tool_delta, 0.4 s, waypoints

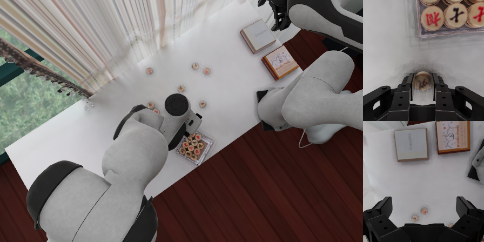R 279 749 434, -1 100 0, 43 0 -90, 85. L -9 1039 139, 0 100 -1, -58 -1 -81, 22. Camera 1061, 1 99 13, 100 -1 0

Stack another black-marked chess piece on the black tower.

R500500500 L505489481500500500520
